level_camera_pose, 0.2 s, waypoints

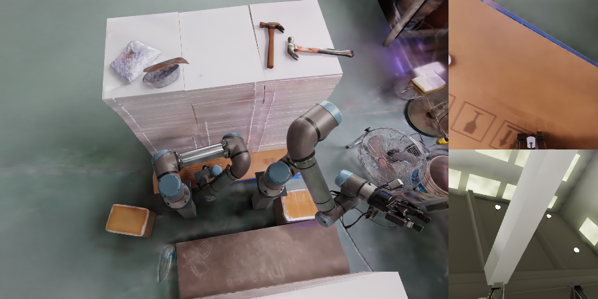R 682 892 92, 59 -47 -66, 81 38 45, 62. L -107 1947 598, -19 95 24, -80 -1 -60, 10. Camera 2097, 0 92 38, 100 0 0
R670723273559453434581538545062 L473987399481595524420499440010

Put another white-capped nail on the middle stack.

L474982399480595524420499440000
